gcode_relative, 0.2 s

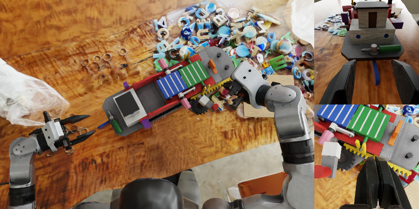R 331 -173 162, 41 57 -71, 81 -59 0, 0. L 226 187 106, 44 -87 -21, -89 -45 -2, 40. Camera 117 -2 846, 23 1 -97, 4 -100 0

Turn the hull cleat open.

T1 G91 G1 X9.2 Y-1.6 Z-3.5 A-0.2 B0.1 C-1.5 S0.0
